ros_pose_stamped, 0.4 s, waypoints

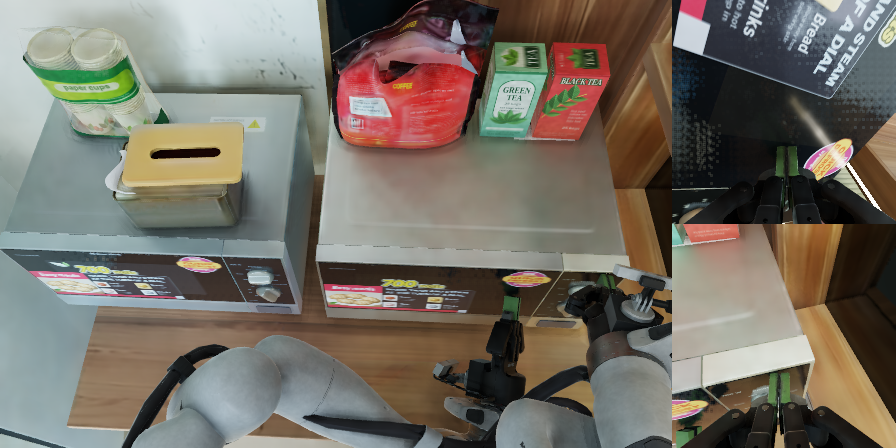R 720 43 282, 80 26 -54, 30 -95 -1, 0. L 661 147 182, 84 36 41, -51 26 82, 0. Camera 236 157 1122, 37 31 -88, 55 -83 -6
right_pose: {position: {x: 0.7201, y: 0.0427, z: 0.2816}, orientation: {x: -0.866, y: -0.132, z: -0.475, w: 0.079}}
right_gripper: {position: 0.0000}
left_pose: {position: {x: 0.6610, y: 0.1471, z: 0.1822}, orientation: {x: 0.190, y: 0.511, z: 0.576, w: 0.609}}
left_gripper: {position: 0.0000}

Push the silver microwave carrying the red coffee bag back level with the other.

right_pose: {position: {x: 0.7177, y: 0.0417, z: 0.2798}, orientation: {x: -0.867, y: -0.133, z: -0.473, w: 0.078}}
right_gripper: {position: 0.0004}
left_pose: {position: {x: 0.6609, y: 0.1469, z: 0.1822}, orientation: {x: 0.190, y: 0.511, z: 0.576, w: 0.609}}
left_gripper: {position: 0.0002}
